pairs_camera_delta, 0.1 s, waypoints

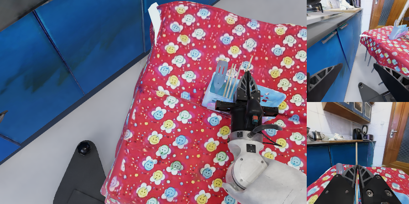R 231 -62 844, 11 -92 39, 99 11 -2, 3. L -403 4 831, 55 -41 73, 74 64 -20, 82. Camera 950, 0 -31 -95

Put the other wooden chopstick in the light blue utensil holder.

R: position x=-2 y=+11 z=+38 rotation rx=-3.3 ry=+0.7 rz=-0.3 grip=-3
